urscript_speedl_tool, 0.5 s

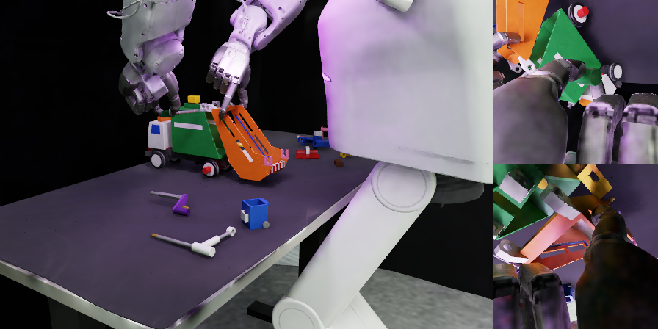R -44 166 1138, -16 98 11, 55 -1 84, 82, tips -50 -49 202, -52 -147 200, -18 -75 99, 1 -78 91, 19 -87 80. L -177 158 1024, 35 86 36, -87 16 46, 13, tips -39 85 193, -39 107 194, -17 75 101, 3 76 93, 21 82 84. Camera 338, 0 26 97, 100 0 0

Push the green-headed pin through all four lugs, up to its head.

speedl(in_tool([-0.003, 0.006, -0.001, 0.04, 0.06, -0.17]), a=5) # right
rq_move(146) # right
set_thumb([0.000, 0.000, 0.000]) # right
set_index([0.000, 0.000, 0.000]) # right
set_middle([0.000, 0.000, 0.000]) # right
set_ring([0.000, 0.000, 0.000]) # right
set_little([0.000, 0.000, 0.000]) # right
speedl(in_tool([0.000, 0.000, 0.000, 0.00, 0.00, 0.00]), a=5) # left
rq_move(255) # left
set_thumb([0.000, 0.000, 0.000]) # left
set_index([0.000, 0.000, 0.000]) # left
set_middle([0.000, 0.000, 0.000]) # left
set_ring([0.000, 0.000, 0.000]) # left
set_little([0.000, 0.000, 0.000]) # left
